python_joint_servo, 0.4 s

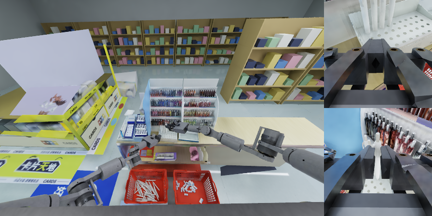R joints 142 -75 -144 -44 99 17 -50, 760 -41 146, 55 68 -48, 78 -63 0, 8. L joints 58 108 -69 -36 36 12 -43, 720 35 51, 69 -48 -54, -57 -82 -1, 0. Torso joints 59. Base. Camera 101 1 886, 78 1 -63, -1 -100 -2
right.servo_j([2.470, -1.307, -2.513, -0.767, 1.732, 0.295, -0.865])
right.gripper.move(0.008)
left.servo_j([1.007, 1.885, -1.206, -0.626, 0.625, 0.215, -0.746])
left.gripper.move(0.000)
torso.move(0.059)
base.move(0.000, 0.000, 0.000)

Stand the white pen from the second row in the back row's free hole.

right.servo_j([2.463, -1.324, -2.510, -0.735, 1.796, 0.292, -0.948])
right.gripper.move(0.001)
left.servo_j([1.011, 1.885, -1.205, -0.635, 0.616, 0.219, -0.745])
